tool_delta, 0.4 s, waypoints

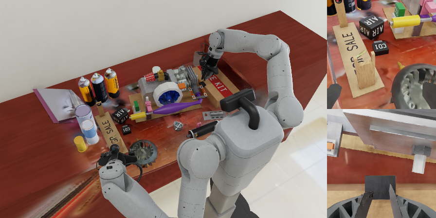R 229 1067 1137, -24 96 -11, -44 0 90, 21. L -188 983 606, -6 57 82, 99 -3 10, 82. Camera 1178, 0 76 65, 100 0 0

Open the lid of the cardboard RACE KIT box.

R500500500500499500530
